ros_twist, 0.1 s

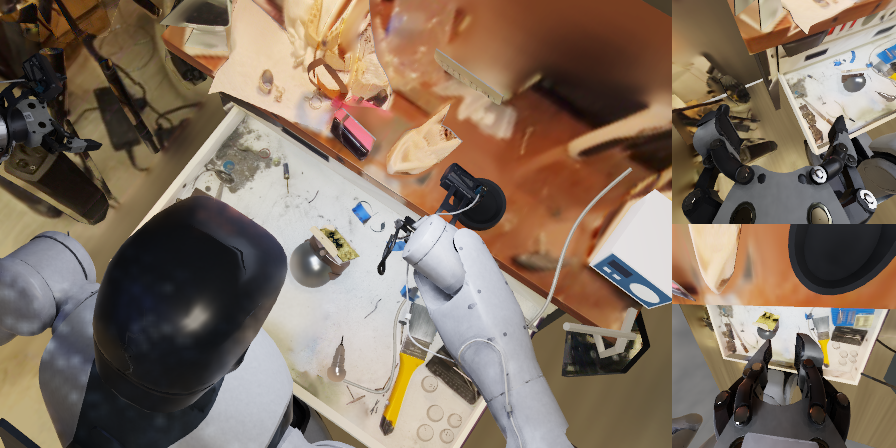R 421 -139 330, 30 25 -92, 2 -97 -25, 31. L 258 443 355, 76 -33 -56, -39 -92 1, 121. Camera 37 -237 1659, 23 16 -96, 58 -81 0

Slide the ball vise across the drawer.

right_twist: {linear: {x: -0.066, y: 0.051, z: -0.069}, angular: {x: 0.18, y: 0.05, z: -0.68}}
right_gripper: {position: 0.031}
left_twist: {linear: {x: 0.000, y: 0.000, z: 0.000}, angular: {x: 0.00, y: 0.00, z: 0.00}}
left_gripper: {position: 0.121}
